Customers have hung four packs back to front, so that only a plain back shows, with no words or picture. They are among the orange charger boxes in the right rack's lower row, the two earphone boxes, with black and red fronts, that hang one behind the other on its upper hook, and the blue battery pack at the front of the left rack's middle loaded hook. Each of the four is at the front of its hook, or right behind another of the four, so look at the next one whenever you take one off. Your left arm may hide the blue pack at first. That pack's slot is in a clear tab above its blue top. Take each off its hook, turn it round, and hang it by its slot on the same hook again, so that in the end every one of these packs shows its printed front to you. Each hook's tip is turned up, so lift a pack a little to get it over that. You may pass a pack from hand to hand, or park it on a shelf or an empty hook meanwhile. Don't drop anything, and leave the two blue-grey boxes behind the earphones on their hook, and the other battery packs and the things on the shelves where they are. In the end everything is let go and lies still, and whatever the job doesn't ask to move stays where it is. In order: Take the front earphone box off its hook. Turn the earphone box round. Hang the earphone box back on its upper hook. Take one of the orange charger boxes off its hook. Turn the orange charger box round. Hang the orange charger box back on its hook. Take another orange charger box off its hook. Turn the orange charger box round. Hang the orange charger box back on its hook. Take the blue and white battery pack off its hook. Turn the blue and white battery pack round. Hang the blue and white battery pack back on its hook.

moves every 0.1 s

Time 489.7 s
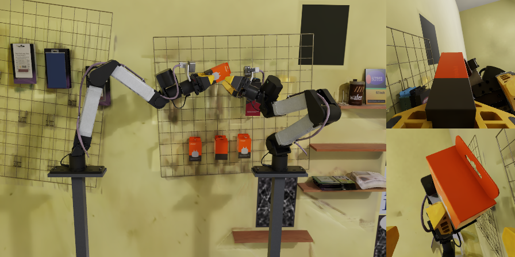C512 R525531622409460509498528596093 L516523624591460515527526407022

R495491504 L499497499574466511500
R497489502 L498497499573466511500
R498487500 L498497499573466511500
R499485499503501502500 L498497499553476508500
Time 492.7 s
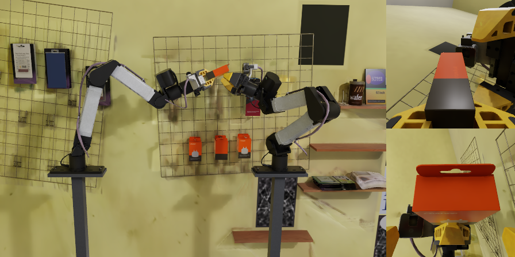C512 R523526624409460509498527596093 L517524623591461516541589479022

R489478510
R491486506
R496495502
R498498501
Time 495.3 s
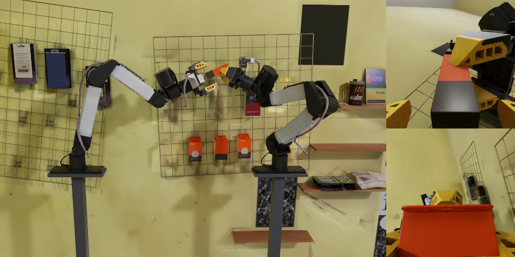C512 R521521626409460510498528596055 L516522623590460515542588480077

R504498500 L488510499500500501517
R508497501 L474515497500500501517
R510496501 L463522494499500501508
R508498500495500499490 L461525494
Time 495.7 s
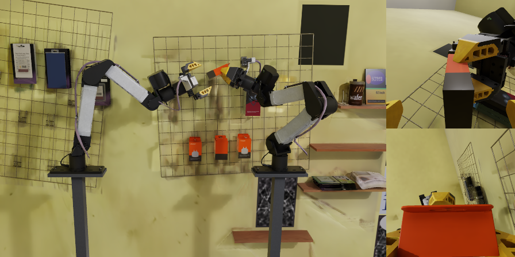C512 R522521627409461512500529596055 L508525620590459514543588480093

R505500498491501498490 L461527497
R503500497489502498490 L461530499499499503500
R503495499494503501490 L474524500499500503500
R503498500494506499490 L487517501
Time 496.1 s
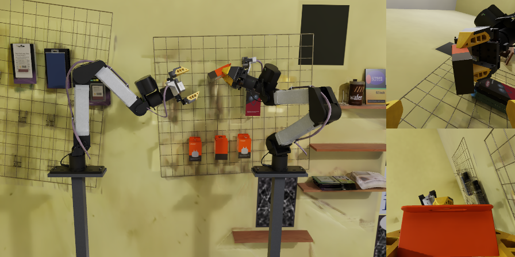C512 R523523626407466518503539592055 L497529618590459514543588480093

R504507502490508496490 L496513503
R506511500489511494490 L498513503
R508510500491513493490 L498512504
R509514501493515491490 L498512504
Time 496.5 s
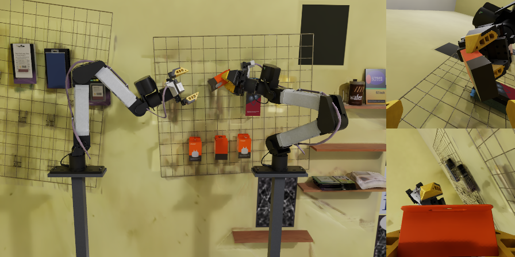C512 R524531625406483530516555582055 L496530618590459514543588480093

R510516504494517490490 L499510503
R510520505494517488490 L500506502
R512521507494518487490 L500504501
R513523509494519487490 L500503501
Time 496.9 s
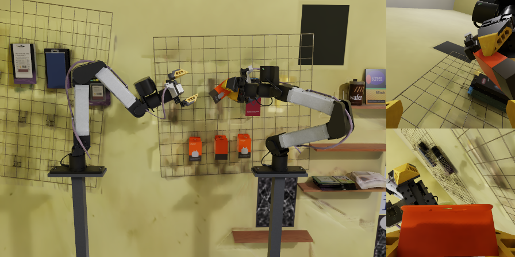C512 R526542624409505542536559572055 L496532619591460514542588479093

R514524510494519487490 L501503501
R516526512494520486490 L501502500
R517528513494520485490
R517529513494520486490
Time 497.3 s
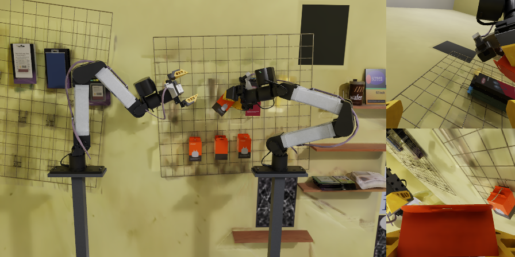C512 R530554624419526553558554561055 L496532619591460515542588479093

R516531513493520485490
R516535513493520485490
R516536513493520485490
R512522511496516492490
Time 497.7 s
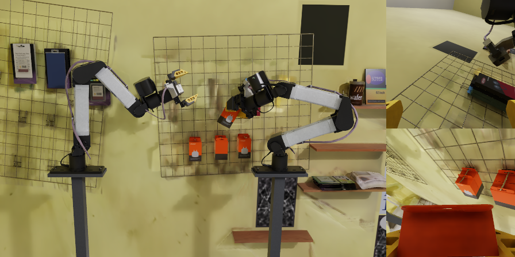C512 R535566625436545562576544548055 L496532619591460515542588479093

R512525511496516491490
R513533509495515489490
R511531508495513489490
R512535508496513489490
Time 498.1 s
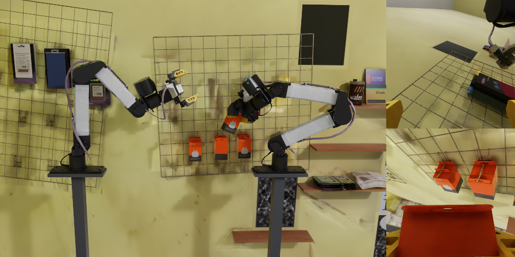C512 R539573628449554567586536536055 L496532619591460515542588479093

R514543508496513487490
R514543506496512487490
R516545507496512486490
R518545508497513487490
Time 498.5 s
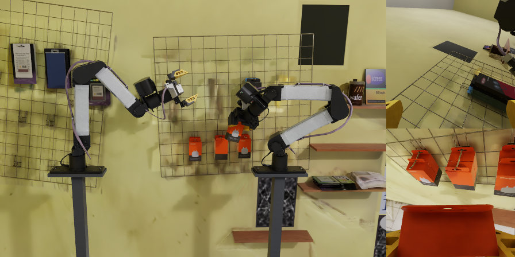C512 R542584629464562569593526526055 L496532619591460515542588479093

R520546509498513486490
R523546511500513486490
R525544514501513488490
R527544515502513487490
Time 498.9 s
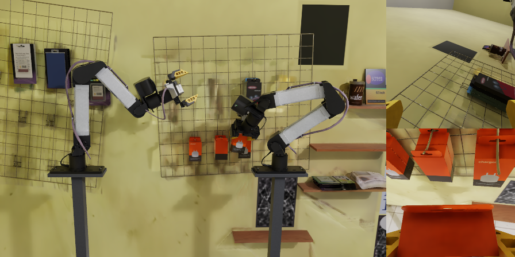C512 R547597632479567571598513516055 L496532619591461515542589479093

R529544515503512487490
R531544516505511487490
R533541515506509488490
R527529510504506489490
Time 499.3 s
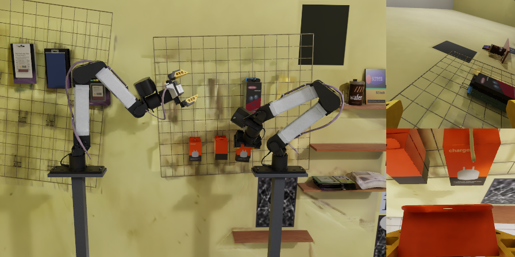C512 R554608637492565576600506506055 L496532619591461515542589479093

R520519514502503490490
R512512519501502493490
R511512518499500493490
R510515511496497491490
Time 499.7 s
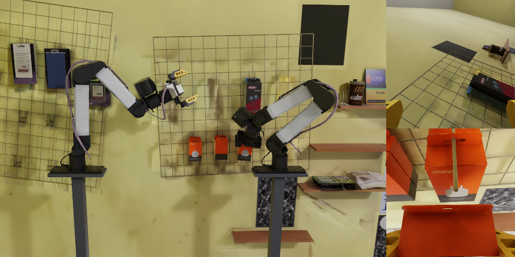C512 R556608644497561579600505501055 L496532619591461515542589479093

R508514507496496493490
R506512505496496494490
R505511503496497495490
R504508501496498496490
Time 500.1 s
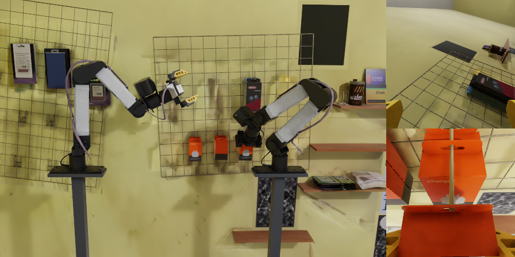C512 R557609647498562578600500503055 L496532619591461515542589479093

R503504501497499498490
R501499502
R501498503
R500497503
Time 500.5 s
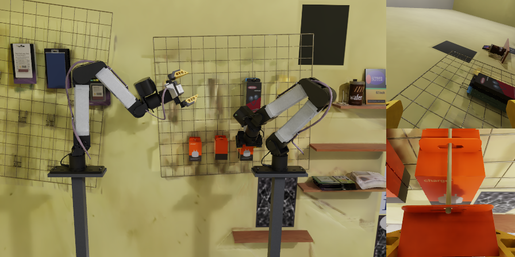C512 R557609647499564577600498503055 L496532619591461515542589479093

hold
hold
hold
R500500501
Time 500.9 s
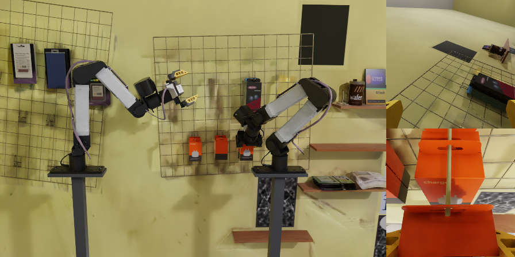C512 R557609648499564577600498503055 L496532619591461515542589479093

R499498502
R499497504
R499497506
R499498507
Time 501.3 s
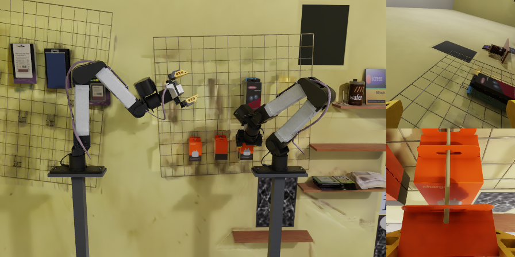C512 R558608649499565576600498503055 L496532619591461515542589479093

R498500507
R498502507
R498504507
R499504507
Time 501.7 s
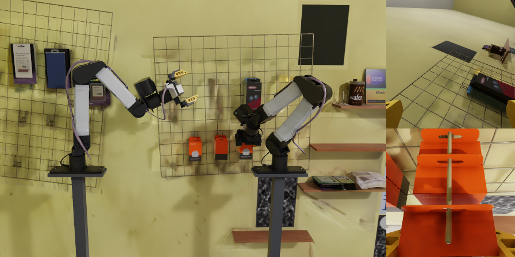C512 R557609651499564577600499503055 L496532619591461515542589479093

R500505506
R500504507
R499503505
R499502503
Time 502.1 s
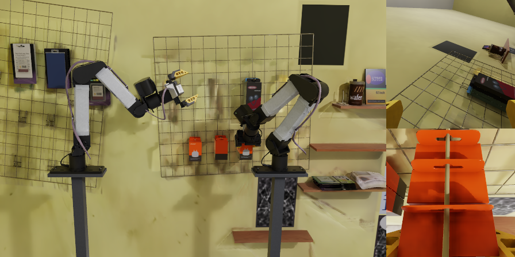C512 R557610653499565576600498503055 L496532619591461515542589479093

R498501502
R498500502
hold
hold
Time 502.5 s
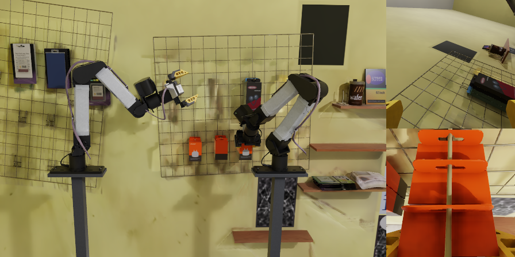C512 R557610654499565576600498503055 L496532619591461515542589479093

hold
hold
hold
hold
R501502499
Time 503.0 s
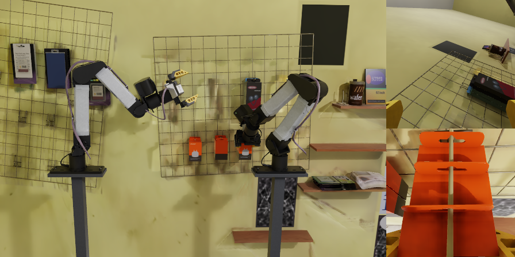C512 R557610654498565576600499503055 L496532619591461515542589479093

R502504497
R502505497500500500536
R502505497499500499536
R503507496499500499520
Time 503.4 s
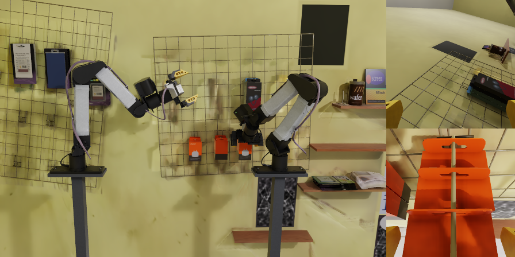C512 R556609654498564577600500503090 L496532619591461515542589479093

R504507495
R504507495
R504508495
R504507484
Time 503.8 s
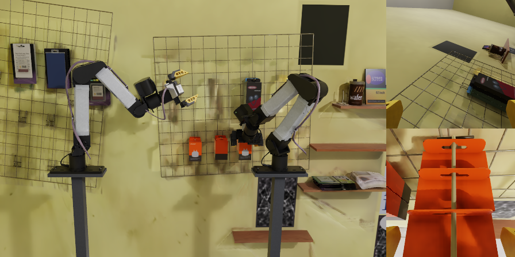C512 R556609654498564577600499504090 L496532619591461515542589479093

R505505473
R504499467
R503493470503503502500
R504491475503505503500
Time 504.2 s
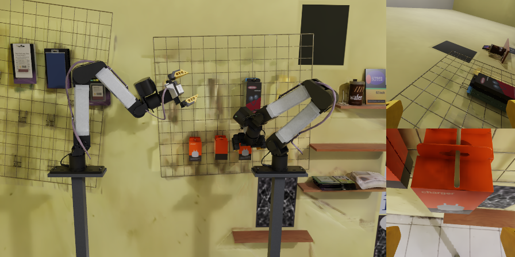C512 R557611642497567574599495509090 L496532619591461515542589479093

R504489480504506504500
R490490494505507505492
R474492506506507506492
R464496510505506505500
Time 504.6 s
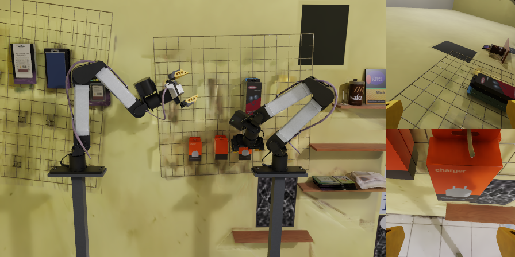C512 R554611639498567575600495507082 L496532619591461515542589479093

R461499508504504503500
R458500509504504504500
R457500510504504504500
R466498509504503504500
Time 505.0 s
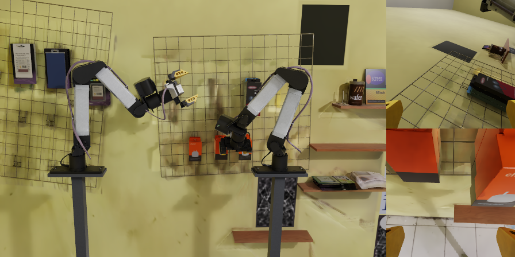C512 R541615641499567575600495505082 L496532619591461515542589479093

R474497514504502503500
R479496518504502503500
R481496520503501501500
R485497518
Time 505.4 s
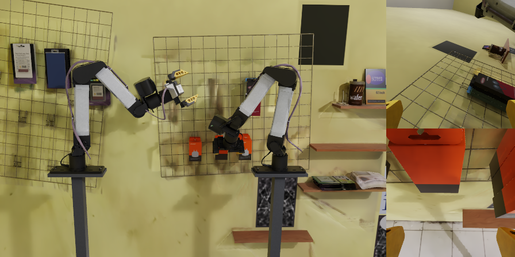C512 R534615645498565576600498504082 L496532619591461515542589479093

R488498515
R491498513
R493497512
R494496512
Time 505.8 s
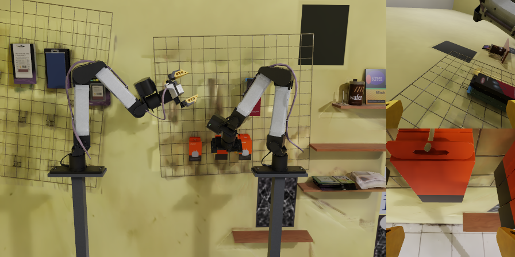C512 R533616648499565576600498503082 L496532619591461515542589479093

R494496512
R494497512
R494497511
R494497508
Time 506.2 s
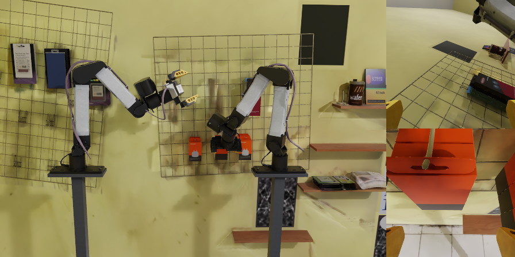C512 R533616651499565576600497503082 L496532619591461515542589479093

R494497506
R494496505
R494496504
R494496504
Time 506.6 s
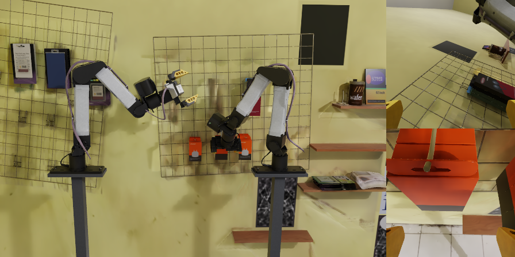C512 R533616651499565576600497504082 L496532619591461515542589479093

R494496504
R496497503
R498499502
hold
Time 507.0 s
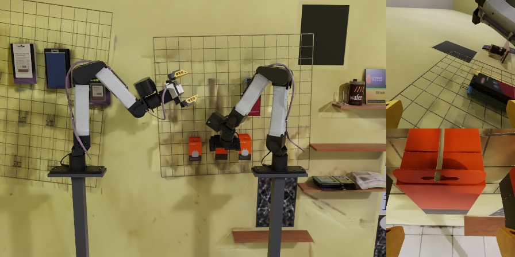C512 R532615652498564576600498504082 L496532619591461515542589479093

hold
hold
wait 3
R499500509
R497500516
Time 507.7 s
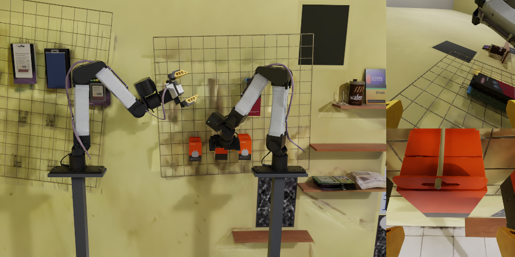C512 R531615654498564577600499503082 L496532619591461515542589479093

R498500514
R497501512
R497502511
R497502511
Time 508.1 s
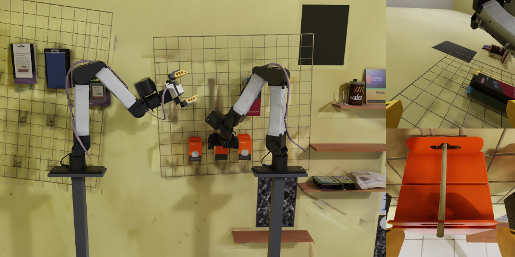C512 R530615659499564577600499503082 L496532619591461515542589479093

R497502508
R498501505
R498497506
R498493508
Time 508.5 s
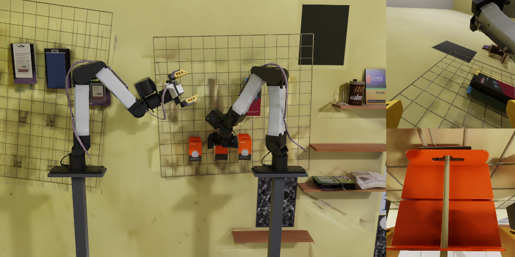C512 R530614662499564577600498503082 L496532619591461515542589479093

R498494506
R500497501
R501500498
R501500498
